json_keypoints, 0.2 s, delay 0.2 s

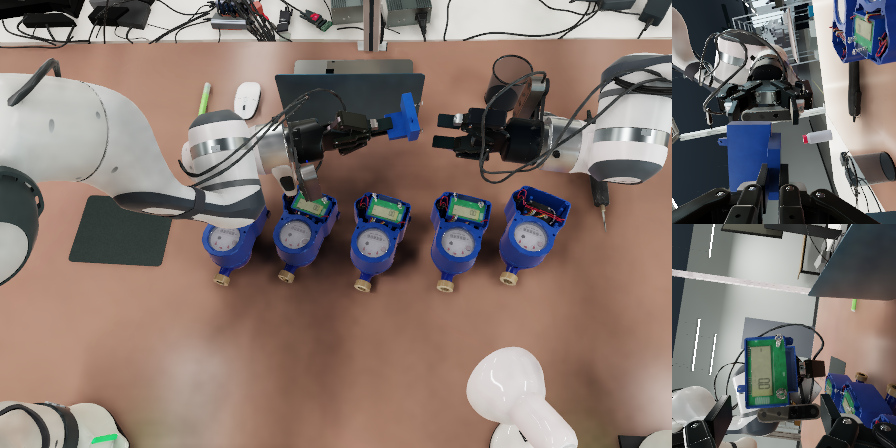R 516 -108 262, 14 99 -1, 17 -3 -99, 74. L 532 -17 248, 22 -98 1, 19 3 -98, 10. Camera 10 8 957, 42 7 -90, 5 -100 -5
{"right": {"points": [498.9, -226.6, 262.9, 507.7, -106.4, 308.5, 523.4, -109.1, 216.0]}, "left": {"points": [506.6, 100.4, 246.6, 535.3, -16.3, 233.4, 529.6, -17.2, 263.1]}}

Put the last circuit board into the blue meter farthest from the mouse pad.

{"right": {"points": [508.6, -225.3, 269.0, 520.8, -107.3, 319.6, 536.8, -106.8, 226.8]}, "left": {"points": [506.4, 98.4, 252.9, 533.0, -18.9, 246.5, 529.5, -19.0, 266.2]}}
